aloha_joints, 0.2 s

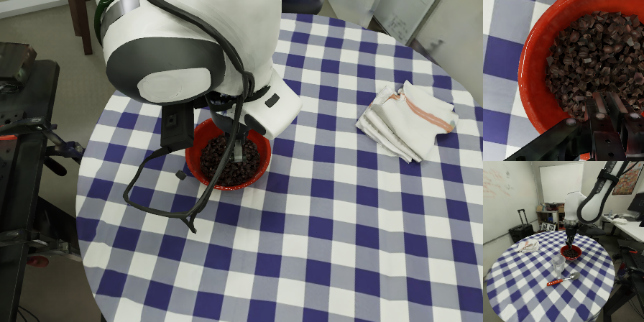R joints -9 32 8 -126 -12 158 13, 543 7 76, -1 1 -100, 5 100 1, 8. Camera 510 -260 577, 7 43 -90, 99 -13 2
[-0.162, 0.565, 0.145, -2.200, -0.215, 2.754, 0.221, 0.09]

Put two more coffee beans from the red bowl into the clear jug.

[-0.164, 0.558, 0.147, -2.204, -0.214, 2.749, 0.219, 0.00]
